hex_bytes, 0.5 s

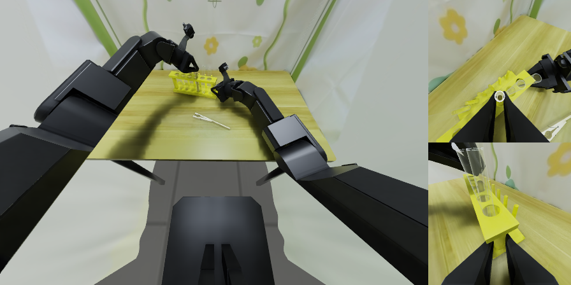R 2 380 517, -70 38 61, 66 0 75, 20. L -80 295 542, 59 66 46, 61 0 -79, 12. Base. Camera 426, 0 87 49, 100 -1 0

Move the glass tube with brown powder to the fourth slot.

800800800800800800D427E081081D7F77E9807E86800800800
